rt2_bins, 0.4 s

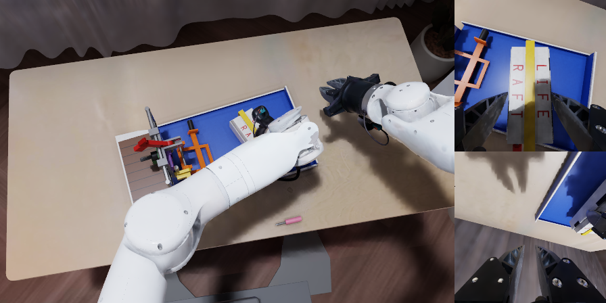R 576 -284 177, 65 28 -70, -44 90 -5, 19. L 495 -117 70, 34 15 -93, 43 -90 1, 72. Camera 172 15 999, 31 -4 -95, -14 -99 0

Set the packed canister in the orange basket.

0 128 128 128 128 128 128 199 122 167 138 124 122 109 163
